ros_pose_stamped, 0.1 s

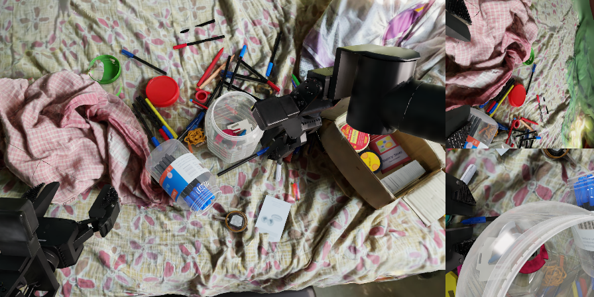R 453 -143 28, -12 35 -93, 95 32 0, 16. L 375 225 171, 81 -12 -57, -16 -99 -1, 82. Camera 212 -8 753, 32 -4 -95, -11 -99 0
right_pose: {position: {x: 0.4534, y: -0.1434, z: 0.0285}, orientation: {x: -0.573, y: -0.797, z: -0.109, w: 0.153}}
right_gripper: {position: 0.0160}
left_pose: {position: {x: 0.3752, y: 0.2250, z: 0.1706}, orientation: {x: 0.882, y: -0.073, z: 0.464, w: 0.032}}
left_gripper: {position: 0.0824}

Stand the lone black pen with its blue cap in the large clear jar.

right_pose: {position: {x: 0.4524, y: -0.1443, z: 0.0229}, orientation: {x: -0.574, y: -0.798, z: -0.106, w: 0.152}}
right_gripper: {position: 0.0168}
